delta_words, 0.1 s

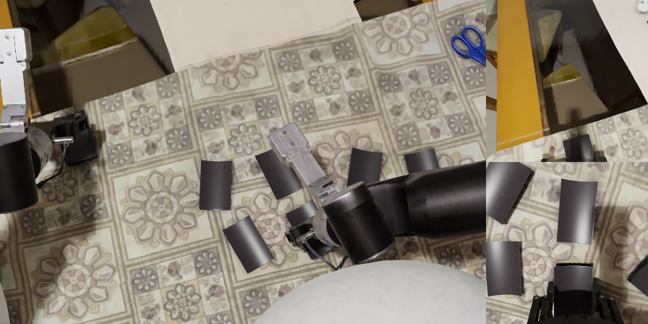R 104 1050 237, -12 97 23, 87 0 49, 48. L -285 981 375, -6 82 57, 100 0 9, 69. Camera 1080, 0 95 30, 100 0 0

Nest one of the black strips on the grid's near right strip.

R down 3 tipaway 0 open 13 L right 0 tipaway 0 close 1
